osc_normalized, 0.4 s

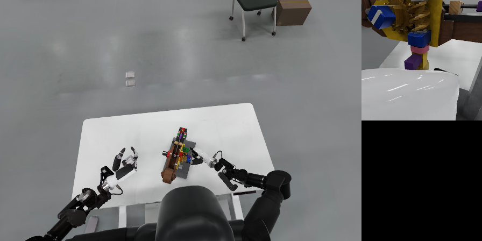R 393 -34 133, -10 98 -16, 99 11 1, 38, tips -59 128 186, -67 183 196, -55 135 143, -77 133 138, -98 136 136. L 348 214 416, 82 -6 58, 21 -89 -40, 22, tips 25 136 191, 30 177 202, 30 137 150, 52 135 148, 72 138 148. Camera 2 -7 1229, 50 -1 -87, -6 -100 -2

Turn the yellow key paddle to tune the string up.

[0.001, 0.004, -0.028, 0.167, 0.002, -0.409, 0.41, 0.007, 0.016, -0.006, 0.007, -0.030, -0.003, 0.000, 0.000, 0.000, 0.000, 0.000, 0.000, 0.000, 0.000, 0.000, 0.000, 0.000, 0.000, 0.000, 0.000, 0.000, 0.40, 0.000, 0.000, 0.000, 0.000, 0.000, 0.000, 0.000, 0.000, 0.000, 0.000, 0.000, 0.000, 0.000, 0.000, 0.000]
